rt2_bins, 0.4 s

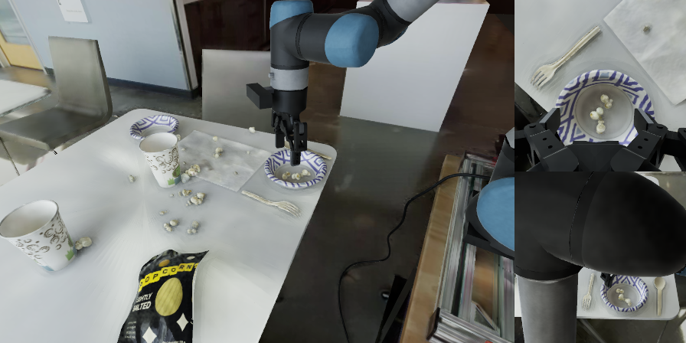R 438 53 79, -5 10 -99, 78 -61 -10, 85. Camera 173 535 457, 47 -64 -62, -83 -56 -4

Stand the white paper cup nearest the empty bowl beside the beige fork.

0 171 151 126 186 131 178 0
